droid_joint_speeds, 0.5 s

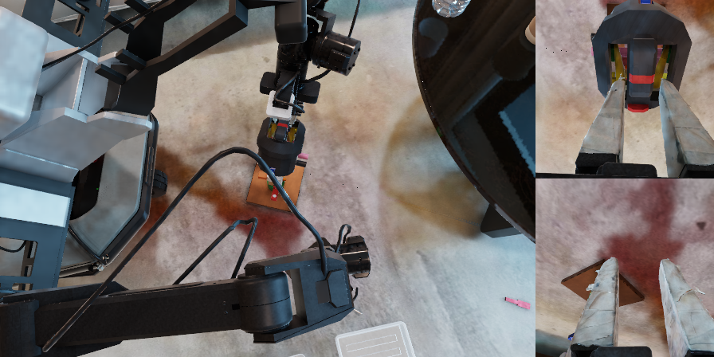R joints 13 116 -81 -2 0 58, 391 -204 134, 6 19 -98, -77 -62 -16, 28. L joints -46 101 -88 28 15 75, 331 59 331, -7 -32 -94, -97 23 0, 29. Camera 298 -308 987, 0 33 -94, 100 0 0

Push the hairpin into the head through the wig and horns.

[-0.11, 0.39, -0.62, 0.20, -0.34, -0.74, 0.73, 0.00, 0.00, 0.00, 0.00, 0.00, 0.00, 0.73]
